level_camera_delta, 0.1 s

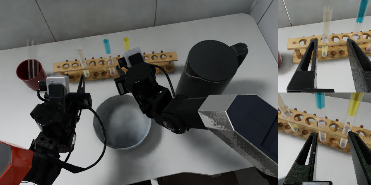R -39 586 371, -40 39 83, 90 -1 44, 35. L -172 560 317, 2 18 98, 100 0 -2, 34. Camera 756, 0 90 44, 100 0 0

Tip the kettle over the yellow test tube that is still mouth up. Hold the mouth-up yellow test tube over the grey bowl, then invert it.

R525476483499501498501 L494519528502500500501
